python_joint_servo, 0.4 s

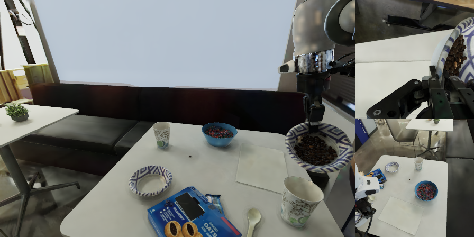R joints -6 -21 -12 -165 -9 132 -21, 267 -88 230, -23 1 -97, -17 98 5, 9. Camera 328 522 471, 54 -74 -40, -82 -57 -2
arm.servo_j([-0.102, -0.372, -0.204, -2.882, -0.154, 2.296, -0.360])
arm.gripper.move(0.009)

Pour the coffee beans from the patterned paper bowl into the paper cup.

arm.servo_j([-0.110, -0.372, -0.204, -2.891, -0.161, 2.330, -0.369])
arm.gripper.move(0.008)
